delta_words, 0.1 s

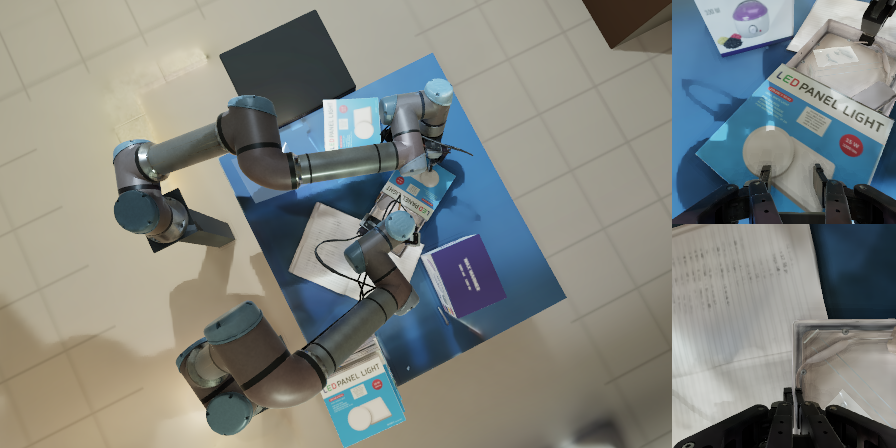R 141 1386 68, -7 99 -11, 55 13 82, 5. L 280 1371 315, 2 88 -47, -100 1 -3, 45. Camera 1420, 0 100 10, 100 0 0

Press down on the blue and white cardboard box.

R right 6 down 1 away 10 tipaway 0 close 5 L right 0 tipaway 0 close 1
